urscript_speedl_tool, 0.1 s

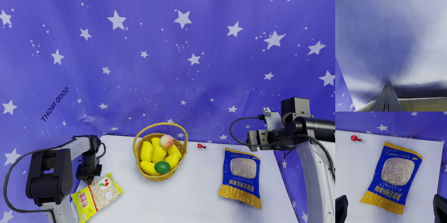R 344 534 365, -1 89 46, 100 -1 3, 98. L -371 827 336, -17 93 -33, 97 22 11, 0. Camera 842, 0 71 70, 100 0 0

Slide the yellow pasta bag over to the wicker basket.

speedl(in_tool([0.000, 0.000, 0.000, 0.00, 0.00, 0.00]), a=5) # right
rq_move(0) # right
speedl(in_tool([-0.034, -0.003, 0.012, 0.00, 0.00, 0.00]), a=5) # left
rq_move(255) # left
